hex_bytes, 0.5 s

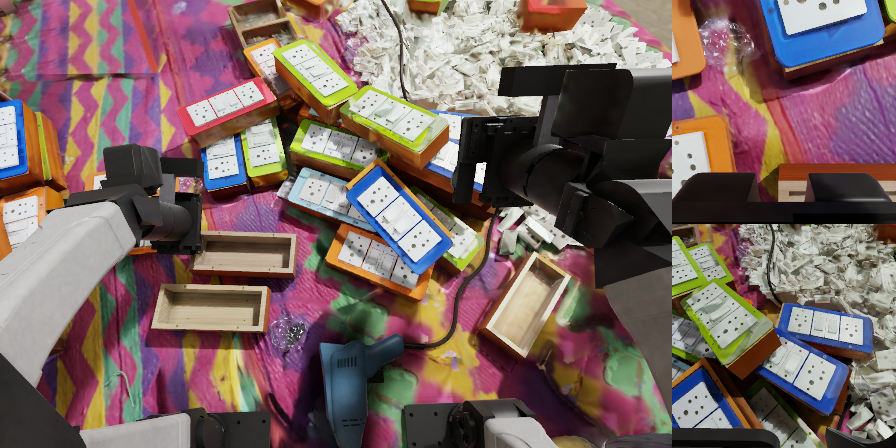R 207 394 225, -3 69 72, 100 -1 5, 72. L -252 580 182, 1 95 32, 100 0 -3, 6. Camera 613, 1 93 38, 100 -1 0

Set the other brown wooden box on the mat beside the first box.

80080080080180780305B8128007F280580C7FB5CE
